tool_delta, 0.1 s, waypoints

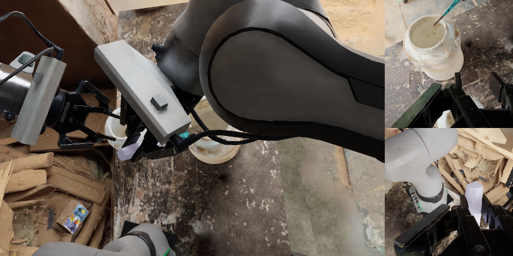R -156 432 77, -61 63 -48, -63 -2 78, 22. L -237 526 143, 63 77 -13, -35 13 -93, 43. Camera 861, -13 96 25, 99 13 0

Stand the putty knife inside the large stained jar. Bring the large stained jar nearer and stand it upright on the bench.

R510507498498500497478 L503501501501499500499
